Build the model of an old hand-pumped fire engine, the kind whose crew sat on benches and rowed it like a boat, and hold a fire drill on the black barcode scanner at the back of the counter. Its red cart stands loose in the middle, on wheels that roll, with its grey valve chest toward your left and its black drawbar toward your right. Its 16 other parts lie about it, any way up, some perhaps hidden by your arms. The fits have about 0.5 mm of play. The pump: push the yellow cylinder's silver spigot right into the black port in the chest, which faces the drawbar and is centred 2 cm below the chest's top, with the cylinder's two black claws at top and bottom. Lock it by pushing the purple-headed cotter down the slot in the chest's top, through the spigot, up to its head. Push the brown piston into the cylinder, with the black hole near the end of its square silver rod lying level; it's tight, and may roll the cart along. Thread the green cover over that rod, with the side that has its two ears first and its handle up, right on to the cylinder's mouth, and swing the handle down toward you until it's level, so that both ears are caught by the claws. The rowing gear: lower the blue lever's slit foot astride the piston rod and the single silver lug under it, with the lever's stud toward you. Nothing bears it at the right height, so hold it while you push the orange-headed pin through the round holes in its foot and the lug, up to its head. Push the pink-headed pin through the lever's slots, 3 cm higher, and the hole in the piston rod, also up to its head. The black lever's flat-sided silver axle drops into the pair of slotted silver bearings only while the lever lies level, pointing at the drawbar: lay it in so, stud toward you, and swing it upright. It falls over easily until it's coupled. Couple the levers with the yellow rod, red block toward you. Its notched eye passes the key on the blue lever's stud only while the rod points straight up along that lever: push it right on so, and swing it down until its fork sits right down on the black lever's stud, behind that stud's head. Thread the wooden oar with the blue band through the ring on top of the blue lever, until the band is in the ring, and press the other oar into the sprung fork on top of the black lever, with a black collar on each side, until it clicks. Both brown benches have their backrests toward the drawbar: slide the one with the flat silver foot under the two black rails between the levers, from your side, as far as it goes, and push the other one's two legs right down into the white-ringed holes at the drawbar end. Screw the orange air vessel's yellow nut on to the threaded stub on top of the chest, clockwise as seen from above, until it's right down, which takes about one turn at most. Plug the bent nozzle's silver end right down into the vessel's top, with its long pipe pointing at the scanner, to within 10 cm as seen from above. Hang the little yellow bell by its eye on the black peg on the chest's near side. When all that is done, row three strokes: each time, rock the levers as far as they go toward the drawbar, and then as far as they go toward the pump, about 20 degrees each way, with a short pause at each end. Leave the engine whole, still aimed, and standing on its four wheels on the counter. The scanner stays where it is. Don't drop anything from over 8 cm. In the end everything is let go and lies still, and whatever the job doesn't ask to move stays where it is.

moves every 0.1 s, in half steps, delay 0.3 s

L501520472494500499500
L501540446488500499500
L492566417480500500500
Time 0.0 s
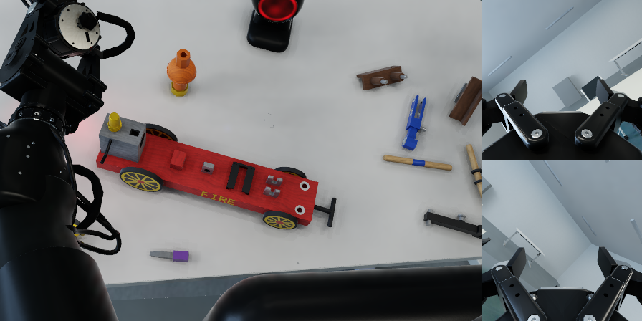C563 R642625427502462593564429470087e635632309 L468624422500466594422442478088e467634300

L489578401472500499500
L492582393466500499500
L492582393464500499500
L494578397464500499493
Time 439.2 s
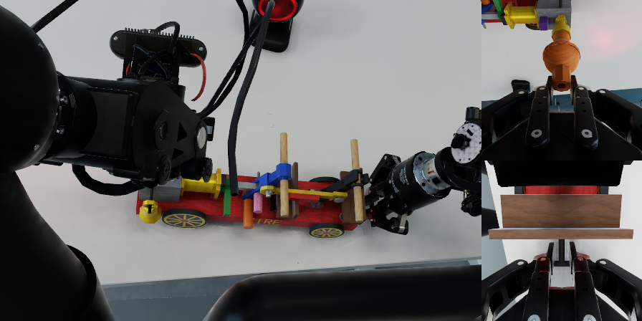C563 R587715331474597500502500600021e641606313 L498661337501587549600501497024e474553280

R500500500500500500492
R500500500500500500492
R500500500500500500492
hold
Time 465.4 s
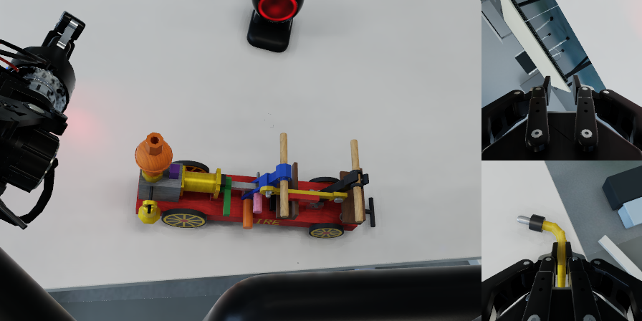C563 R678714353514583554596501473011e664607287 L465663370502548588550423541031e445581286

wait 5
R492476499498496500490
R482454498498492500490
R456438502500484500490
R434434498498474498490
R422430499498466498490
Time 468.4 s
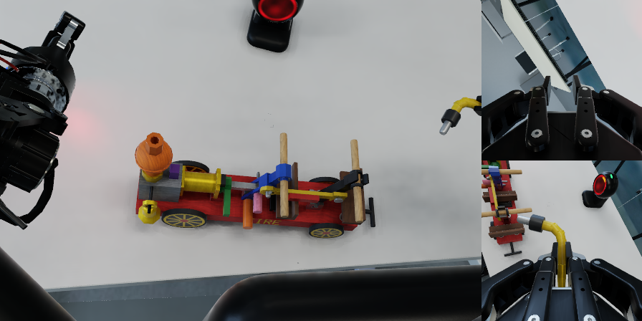C563 R605650347443572540525469592011e668589267 L465663370502548588550423541031e445581286

R413474490530456505490
R409480487530456505490
R409484489532458505490
R409490489533460507490
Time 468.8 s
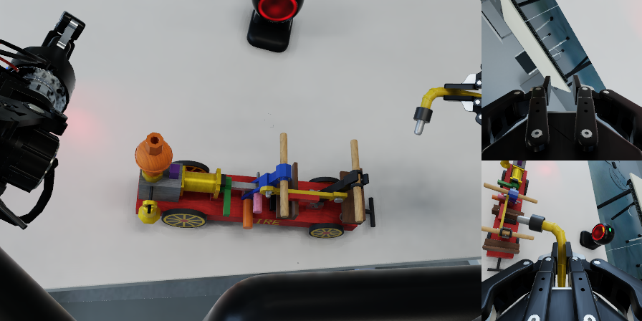C563 R589643346430563533496450586011e666589274 L465663370502548588550423541031e445581286

R407492487533462509490
R407498485531464509490
R405500485533464509490
R403504485533466511490
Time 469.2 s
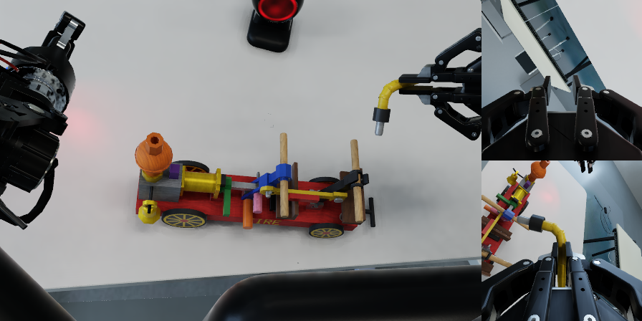C563 R571639345419552526476429567011e663589284 L465663370502548588550423541031e445581286

R401506483533466513490
R399510482533470513490e458546566
R399510482533472513490e452552564
R397514480531474513490
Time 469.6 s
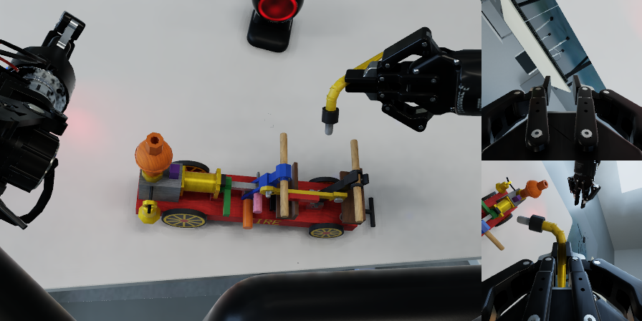C563 R553638344411541518468413538011e657593296 L465663370502548588550423541031e445581286

R397512482531476513490
R391510482531476515490
R391510482531478515490
R391510480527482513490
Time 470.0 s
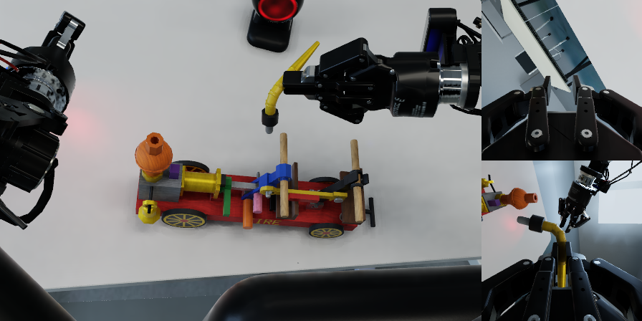C563 R533640342405529510471405508011e646601308 L465663370502548588550423541031e445581286

R393508480523484512490
R413514482517488510490
R433522484511492507490
R463532488504494504490
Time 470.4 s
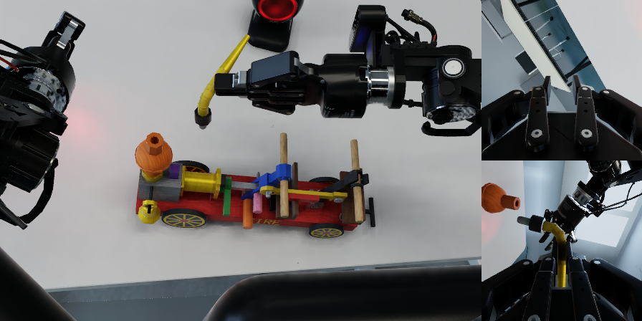C563 R515642341402521504479403485011e633609317 L465663370502548588550423541031e445581286

R481540490
R494528495
R497510494
R498500496
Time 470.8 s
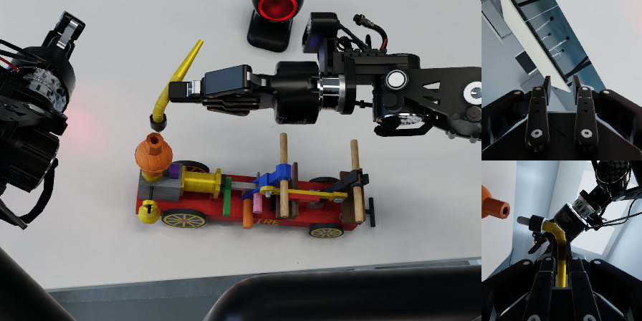C563 R502645339401515500486405473011e621615320 L465663370502548588550423541031e445581286

R498500496
R498500496
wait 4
R498500500500498502490
R500500500498498504490
R500504502
R500504500
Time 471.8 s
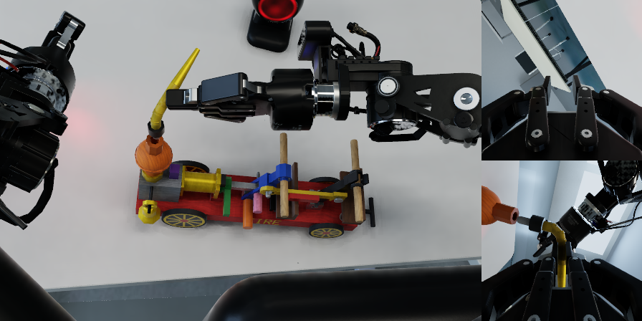C563 R501649338401515499486404474011e620617320 L465663370502548588550423541031e445581286

R500504500
R500504500
R500506500
R500506500
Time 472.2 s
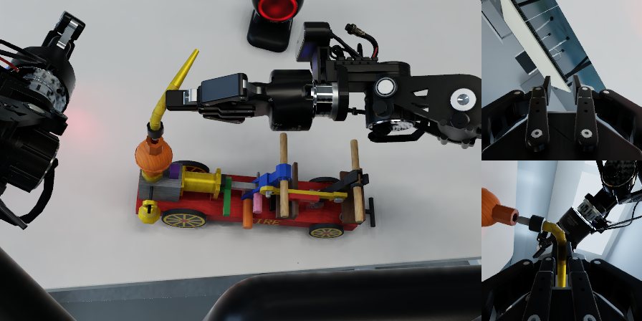C563 R501649338401514498487404475011e619618320 L465663370502548588550423541031e445581286

R500508500
R500506500
R500508500
R500510502
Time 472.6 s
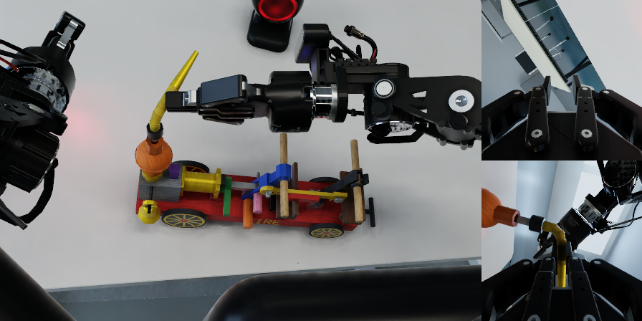C563 R501650338401514498487404475011e619618320 L465663370502548588550423541031e445581286

R502514502
R500516500
R500516500
R500512500
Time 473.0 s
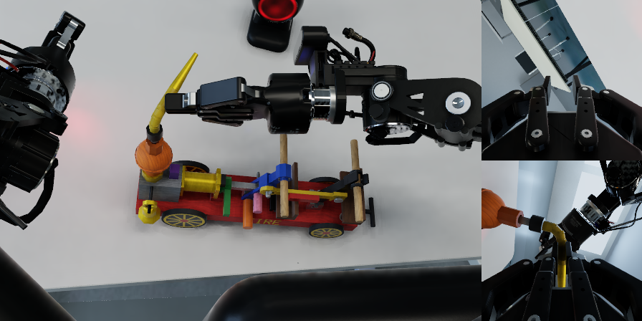C563 R501651338401513498487404475011e619619320 L465663370502548588550423541031e445581286

R500512500
R500510500
R502508500e502516496
R502504500e502514496
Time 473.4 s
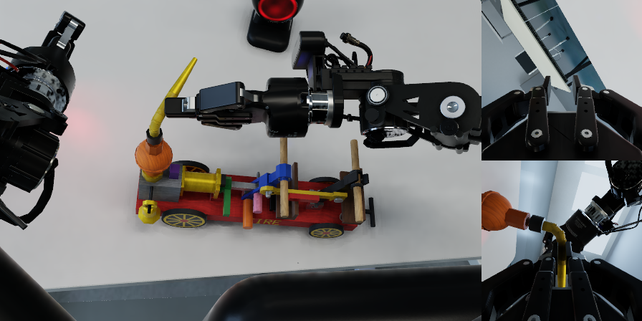C563 R501654338401513498487404475011e618621319 L465663370502548588550423541031e445581286

hold
hold
hold
hold
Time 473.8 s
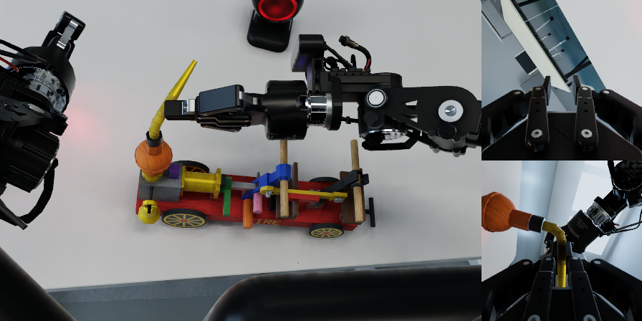C563 R501655338401513498488404475011e618622319 L465663370502548588550423541031e445581286

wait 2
R500502500500500500514
R500502500500500500509
R500500500500500500506
hold
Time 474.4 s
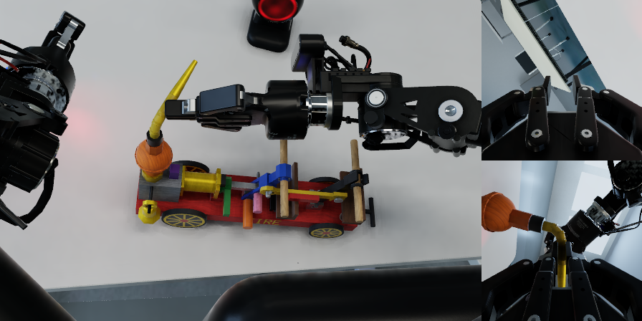C563 R501655338401513498488404475012e618623319 L465663370502548588550423541031e445581286

hold
hold
hold
hold
